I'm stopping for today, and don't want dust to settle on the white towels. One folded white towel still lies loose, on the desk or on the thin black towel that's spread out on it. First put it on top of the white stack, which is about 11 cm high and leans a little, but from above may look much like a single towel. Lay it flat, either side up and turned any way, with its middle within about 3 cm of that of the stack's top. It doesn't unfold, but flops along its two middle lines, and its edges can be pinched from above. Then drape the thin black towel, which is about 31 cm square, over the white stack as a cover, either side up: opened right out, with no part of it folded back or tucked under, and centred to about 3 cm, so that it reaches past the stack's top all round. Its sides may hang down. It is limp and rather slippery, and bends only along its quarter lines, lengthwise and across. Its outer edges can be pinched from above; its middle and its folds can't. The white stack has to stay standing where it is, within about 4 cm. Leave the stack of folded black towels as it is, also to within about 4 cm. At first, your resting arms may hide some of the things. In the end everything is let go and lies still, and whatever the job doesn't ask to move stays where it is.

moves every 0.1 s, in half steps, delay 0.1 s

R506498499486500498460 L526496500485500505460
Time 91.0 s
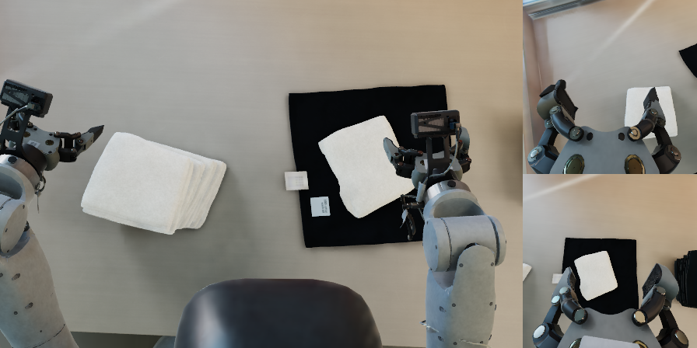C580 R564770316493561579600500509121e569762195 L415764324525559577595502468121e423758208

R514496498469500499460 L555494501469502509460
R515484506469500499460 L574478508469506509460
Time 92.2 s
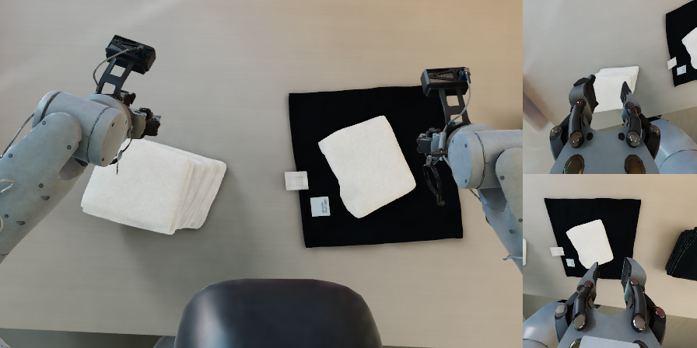C580 R572771314495596527600503509041e613726229 L452762321512596525595496468041e387716251

R521498505481502497500e515436538 L539494501484500511500
R518502501475500498500 L561502491475498508500
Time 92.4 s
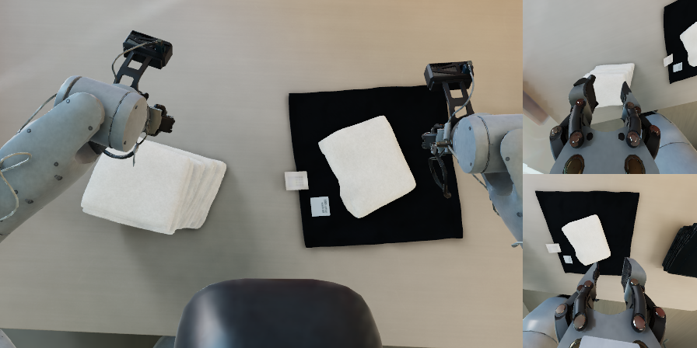C580 R572772314494598521600504509041e614721232 L455762320510597520595497469041e390711257

R525498506479502495500 L556500494479500508500
R519500505479500497500 L550500497481500507500
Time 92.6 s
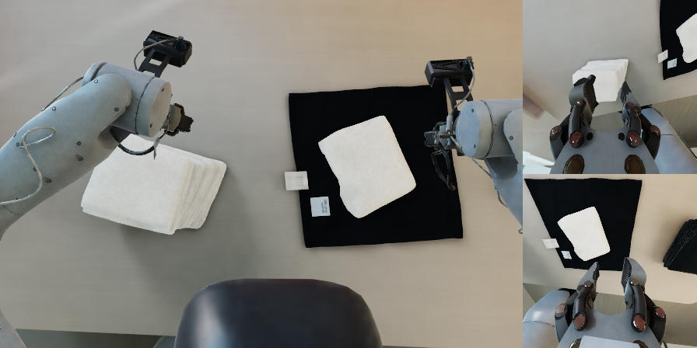C580 R575772314496599513600503508041e614715236 L462762319508599512595496469041e395705263

R514504502475500498500 L559506492475496508500
R517502503479500497500 L558504492479496508500e569450547
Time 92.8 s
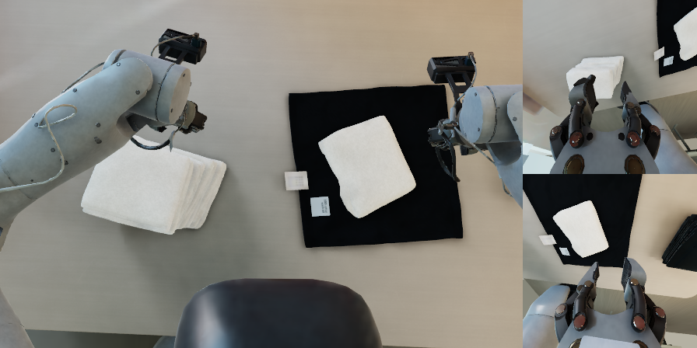C580 R577774313496600502600504508041e613709241 L469763317505600500596495471041e403699270

R517502505481500497500 L556506494481496507500
R514508500477500498500 L561510491477494506500
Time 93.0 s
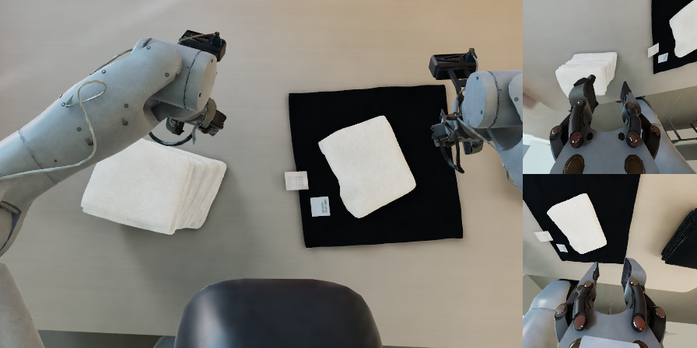C580 R578774313496600496600504508041e612705244 L473764317504600495596495473041e409696273

R514508502479500497500 L561510488479494506500
R517508503484500499500 L558512492485492505500
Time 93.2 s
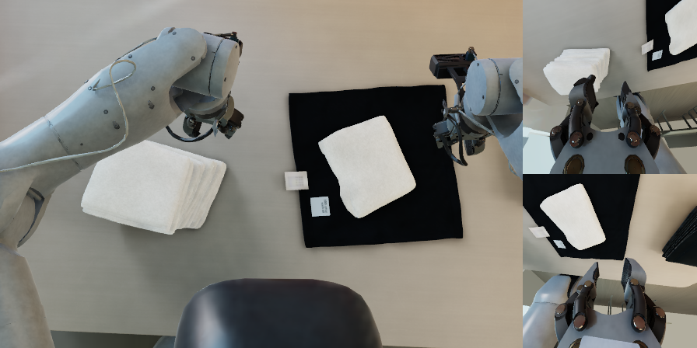C580 R580776313496599487600505508041e609701248 L482765315502599485597494476041e418694276

R516512501486500498500 L561516490485490505500
R514512502486500498500 L563518487484490503500
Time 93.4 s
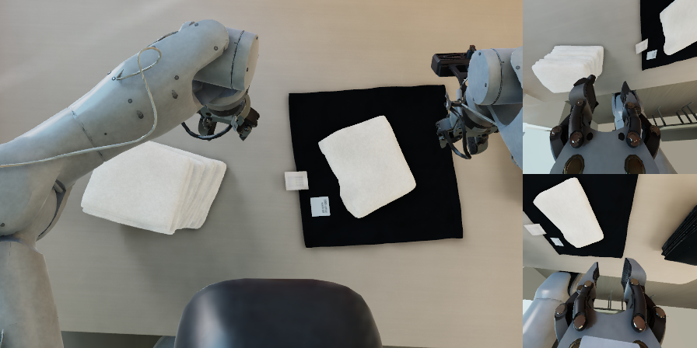C580 R581777313497598483600505508041e607699251 L487767314502598480598494479041e424693277

R513514502494500501500 L563518489494488501500
R515518504 L563522487502486500500
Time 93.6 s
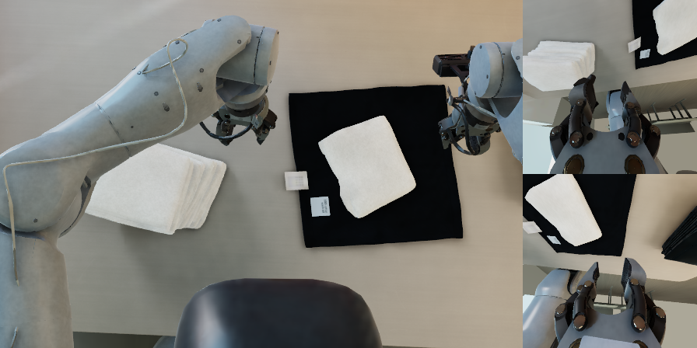C580 R582778313497598480600505508041e606698252 L493768313502598478599494484041e431694278

R514522498502500502500e504488497 L568526480504486497500
R510516496e500480502 L542516487502492498500e525492502
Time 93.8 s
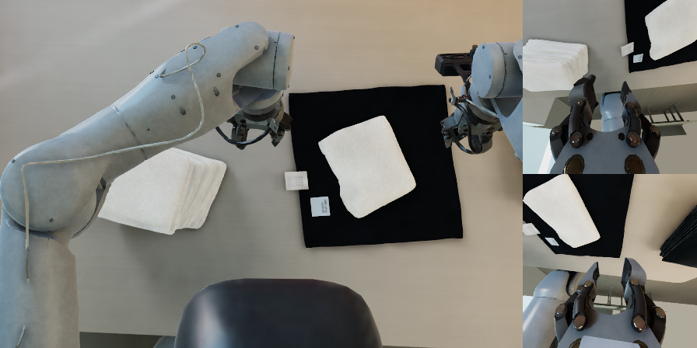C580 R583781313496598481600506508041e606697252 L500771312504598480599494490041e434695278

R514512498502500500500 L540518487501492496500e524490500
R511518502506500501500 L546526496506484499500
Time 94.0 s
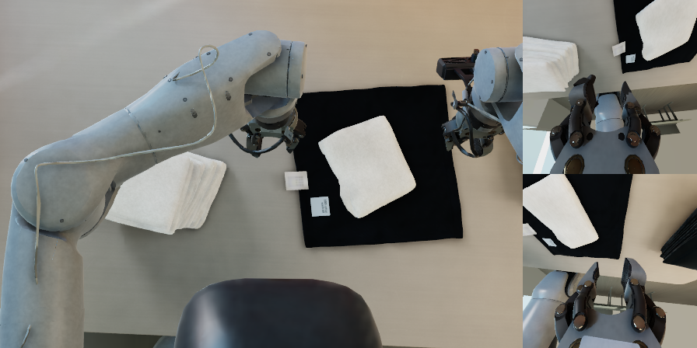C580 R585782313496598482600505508041e607696252 L504772311507598481599492493041e437695278

R512526498505502503500 L562534483504482499500
R509518494 L540520485502490498500
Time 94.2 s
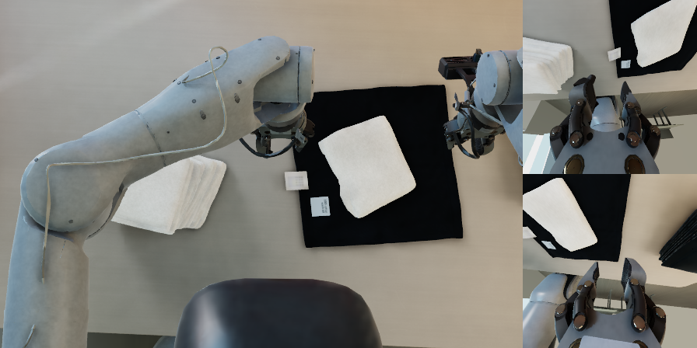C580 R586784313495599484599506508041e607697251 L509776310508598484600492500041e439697278

R509520494502502502500e505492495 L538524485504488497500
R510526498507500503500e507492493 L549534490508480499500
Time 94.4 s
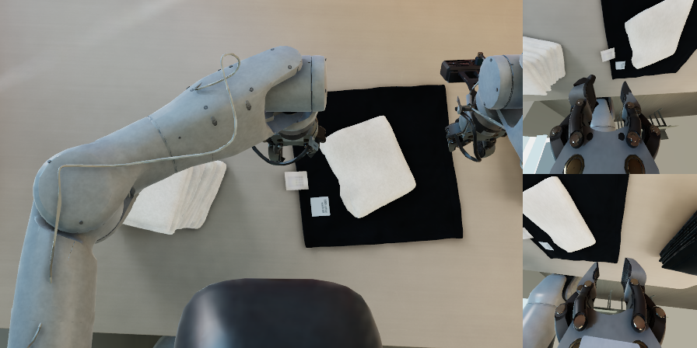C580 R587787313494599486599507508041e608696251 L515779308512598485599489506041e443696278

R513528496508500501500 L548542486511480502500
R511530496509502503500 L541546491513476504500e552472493
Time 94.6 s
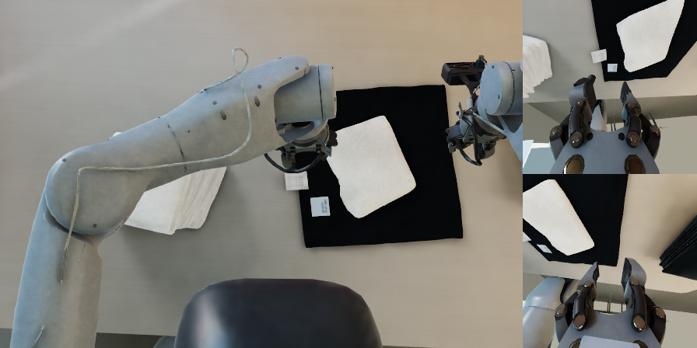C580 R588789313494599489599507508041e609697250 L520782307513598488599489512041e446693277

R511536494509502503500 L539552491513476504500
R511532494506502501500 L533544490509482503500
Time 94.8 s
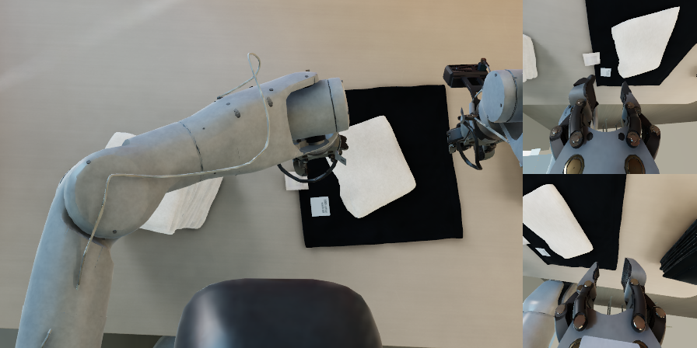C580 R588792313493599492599508507041e610698248 L524787306513599495597489521041e451692277

R509532494506500501500 L531548489506480501500
R510538496508500501500 L529556491509478503500
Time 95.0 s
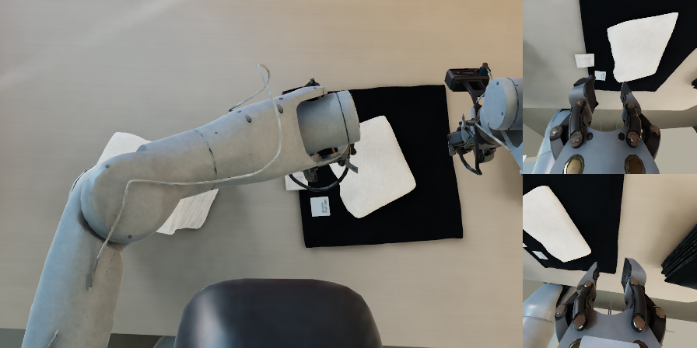C580 R589795313492600495599508507041e611699247 L527791306513599499595488528041e454695275

R509538494506500501500 L528556485507482503500
R507532495 L520550486504490501500
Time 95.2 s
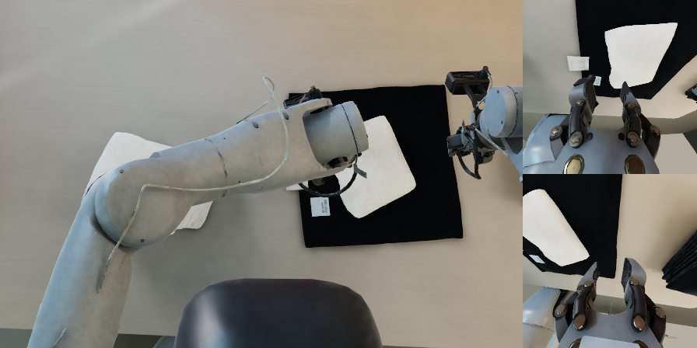C580 R590799313491600498599509507041e611700246 L530797305511599503593488534041e457699274

R506526497 L515542491502494500500
R504522499 L511534494e528506487
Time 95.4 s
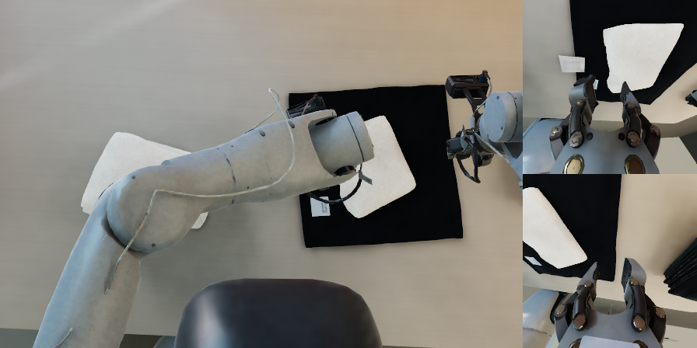C580 R590802313491600498599509507041e611701246 L532801304511599504592488536041e460702273

R502518498 L507528495e527498489
R502514498 L501520504
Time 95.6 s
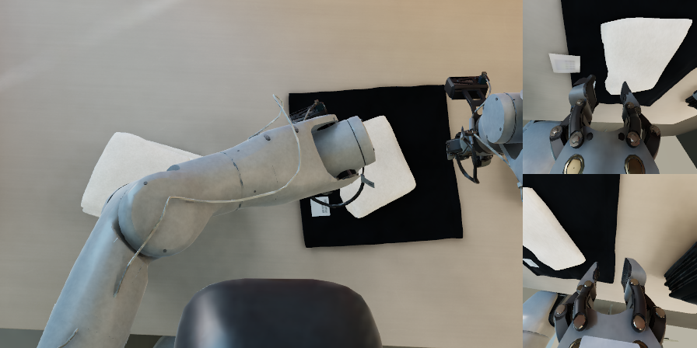C580 R591803313491600498599509507041e611702247 L533804304512599504592488537041e463702271

R502512500502500500500 L503516504502498500500
R502512500 L504516497
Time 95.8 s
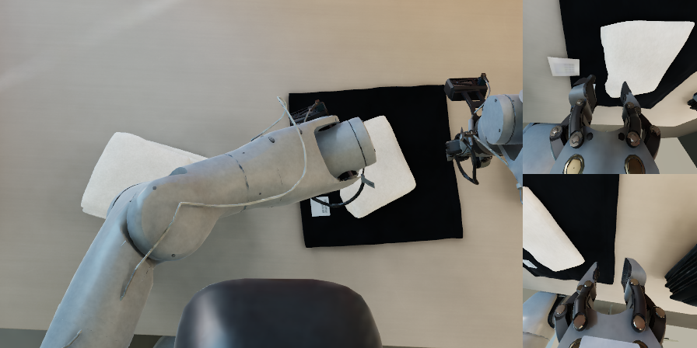C580 R591804313491600499599509507041e611702247 L533805304512599504592487537041e463703271

R502510498 L503516495
R502510498 L506516497500498502500e519502491
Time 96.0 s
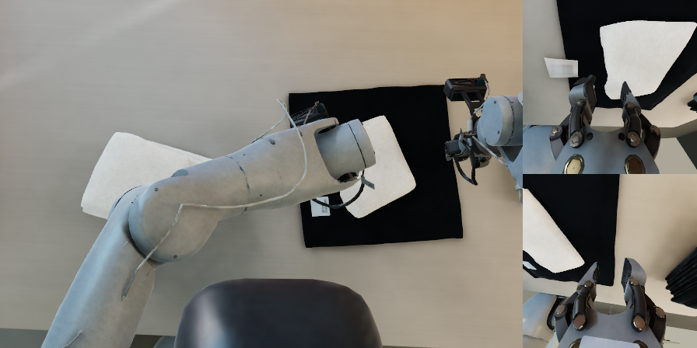C580 R591805313491600499599509507041e611703247 L534807304512599504592487538041e465704270

R502510500 L504514499e519502491
R502508498 L502508500
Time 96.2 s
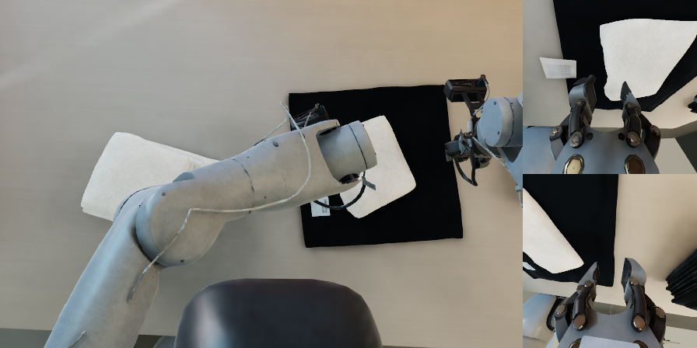C580 R591806313491600499599509507041e610703247 L534808303511599504592488538041e466704269

R502504498 L500504502
hold
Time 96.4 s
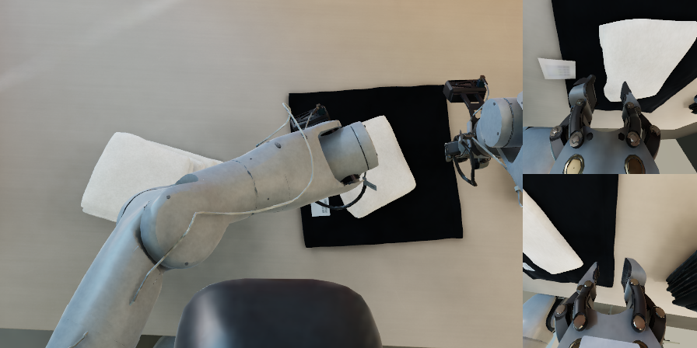C580 R591806313491600499599509507041e610703247 L534808304511599505592488538041e466705269

hold
hold
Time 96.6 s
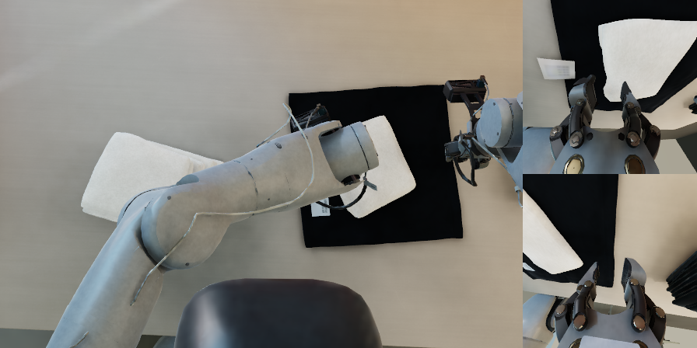C580 R591806313491600499599509507041e610703247 L534809303511599505592488538041e467705269

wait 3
L498506502
L497512505
L496508503
